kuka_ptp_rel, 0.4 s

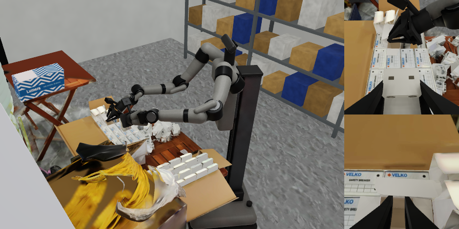R joints -29 -7 -16 -73 6 44 -8, 686 18 249, 74 38 -56, 46 -89 0, 15. L joints -50 57 -42 -89 50 14 -49, 570 180 362, 40 -77 -50, -89 -46 0, 38. Camera 453 1586 1339, -8 -82 -56, -100 9 0

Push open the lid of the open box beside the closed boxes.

R: PTP_REL {A1 -2.64, A2 -2.54, A3 1.73, A4 6.37, A5 -1.91, A6 -2.89, A7 -1.15}
R: GRIP(14.8)
L: PTP_REL {A1 -0.06, A2 -0.11, A3 0.05, A4 0.05, A5 0.15, A6 0.15, A7 0.05}
L: GRIP(0.0)
